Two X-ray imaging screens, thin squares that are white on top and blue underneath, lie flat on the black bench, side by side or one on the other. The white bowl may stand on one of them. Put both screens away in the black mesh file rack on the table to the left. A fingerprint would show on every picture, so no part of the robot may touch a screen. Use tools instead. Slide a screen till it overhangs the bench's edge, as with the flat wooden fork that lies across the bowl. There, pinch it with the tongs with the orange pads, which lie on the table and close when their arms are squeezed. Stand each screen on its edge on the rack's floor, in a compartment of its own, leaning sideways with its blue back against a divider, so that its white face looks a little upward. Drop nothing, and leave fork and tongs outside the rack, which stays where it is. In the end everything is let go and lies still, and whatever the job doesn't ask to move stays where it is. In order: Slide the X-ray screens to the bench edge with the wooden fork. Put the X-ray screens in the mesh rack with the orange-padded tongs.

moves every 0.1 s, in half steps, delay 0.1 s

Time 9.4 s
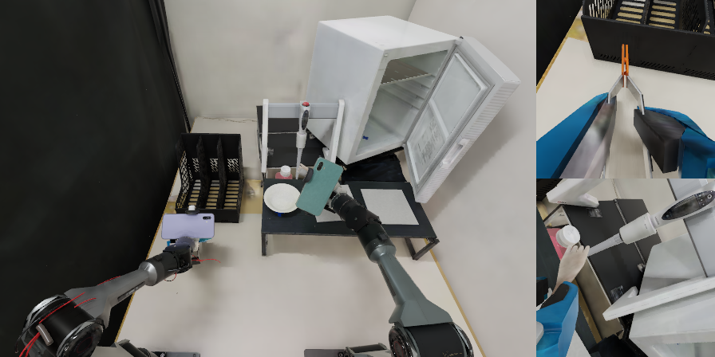C546 R548654398477545586536421550013 L435703372485570570598501520035

R544514516491480449490
R542514516490480450490
R542514516488480451490
R544514516488482451490
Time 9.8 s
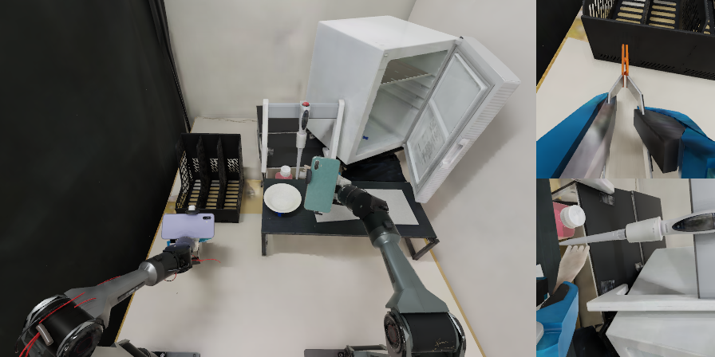C546 R555653401480553582508417555013 L435703372485570570598501520035

R546514515488482451490
R546514515486482451490
R547514514486482451490
R547514514486484451490
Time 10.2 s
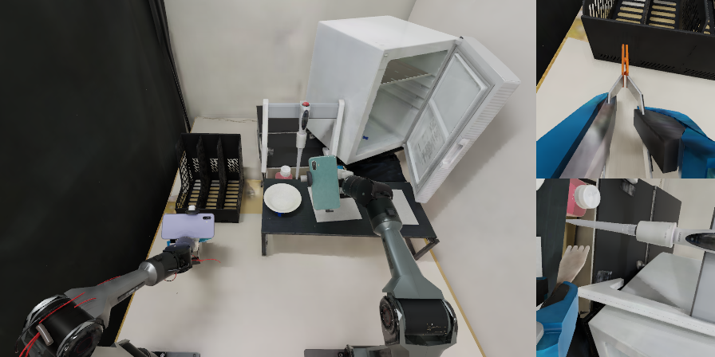C546 R560651404486562578481421559013 L435703372485570570598501520035

R547514514484484450490
R547514514484486452490
R539514511485486460490
R532514509486488467490
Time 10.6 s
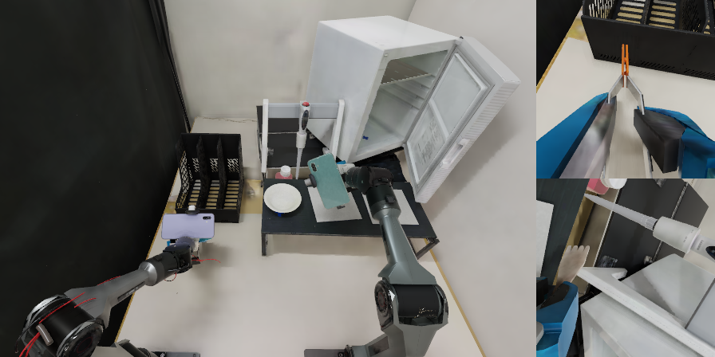C546 R567650407496569573458433561013 L435703372485570570598501520035

R519514507490492477490
R518514505490494480490
R518512505490494480490
R519512507490494477490
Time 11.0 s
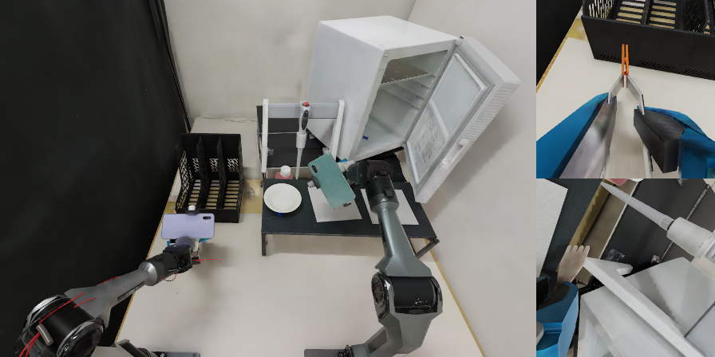C546 R570650408500572570449440562013 L435703372485570570598501520035

R521512508490494477490
R518512508491494481490
R512514505494496487490
R507514502495498491490
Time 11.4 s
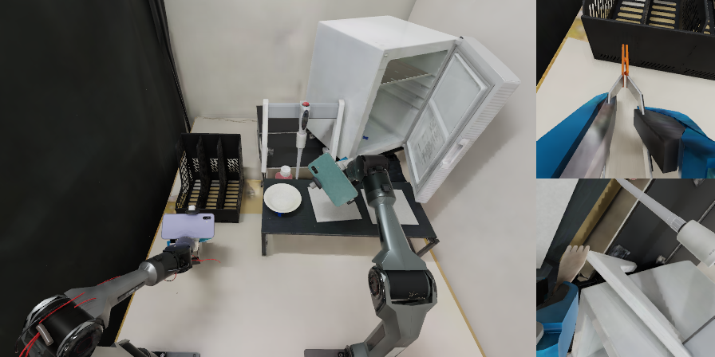C546 R572649409505574568442447562013 L435703372485570570598501520035

R506512500495498494490
R504514502496498496490
R504514502
R503512500
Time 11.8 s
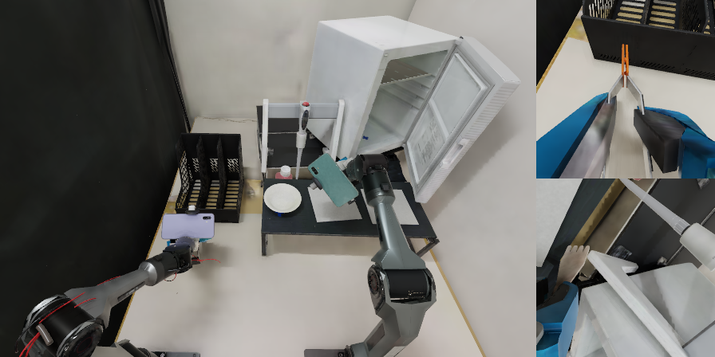C546 R572650409505574567440449562013 L435703372485570570598501520035

R503508500
R503506500
R501506499
R500504500
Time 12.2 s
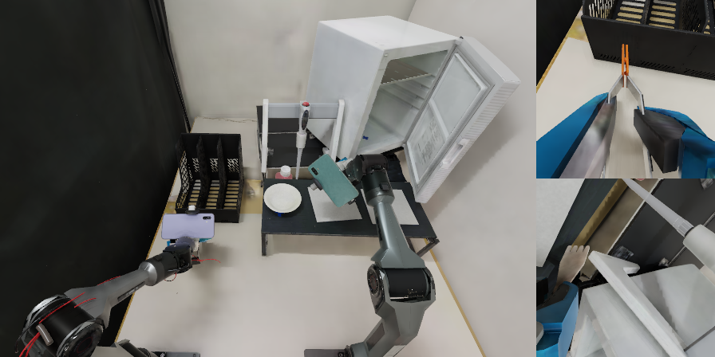C546 R572651409506574566440449562013 L435703372485570570598501520035

hold
hold
hold
R500512497 L518494487501502486514
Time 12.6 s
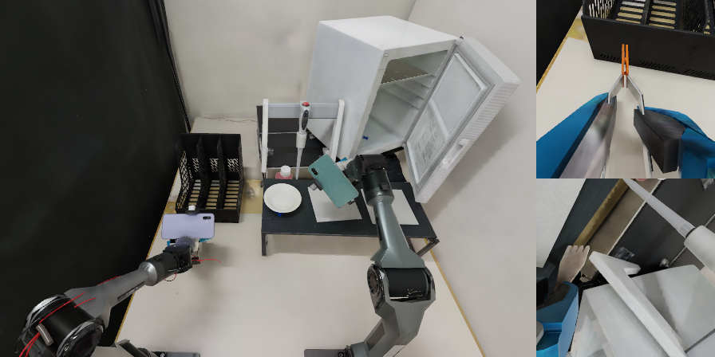C546 R572651409506575566440450562013 L435703372485570570598501520035

R500522497 L538488474501504475513
R500526497 L556486463503506465510
R500518497 L563490459503508462500
R499508499 L566490457502510460500
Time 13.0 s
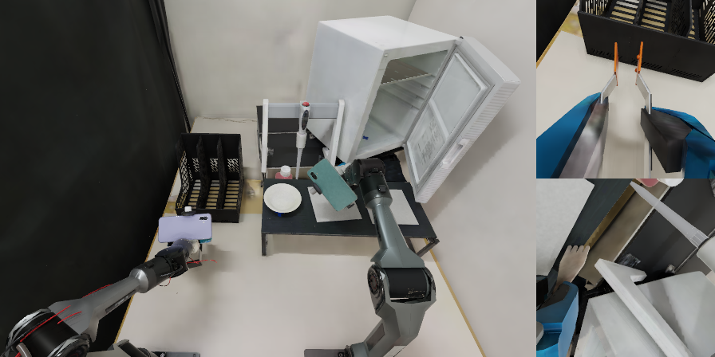C546 R572656409506575566439450562013 L440700367495570571597486520049

R499506496 L569490457502510460500
R500504479 L570488458503512462500
R499506460 L570486458503510462500
R500506446 L573484458503512462500
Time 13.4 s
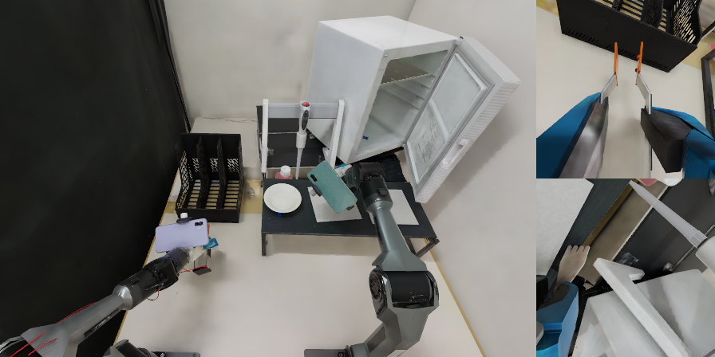C546 R572656407506574567439449561013 L449697361512568572593466516049

R499506442 L573482458505512461500
R499506442 L573482458505512461500
R499506442 L573482458503512462500
R499506442 L576480459502512460500
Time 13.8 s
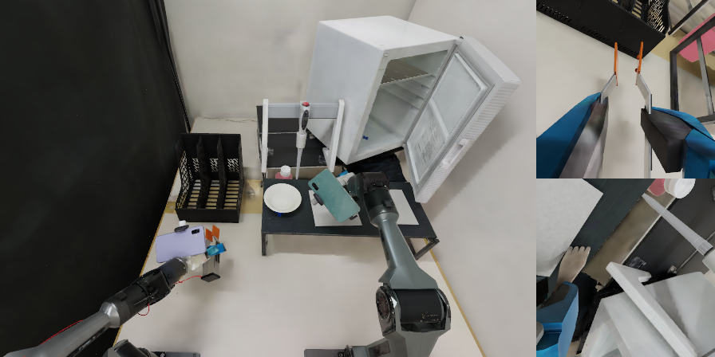C546 R572656398506574567439450561013 L459695354528563573586450510049

R499504442 L574478457501510459500
R497504443 L574476457499510460500
R497504443 L576474459499512460500
R497504443 L574474460499512460500
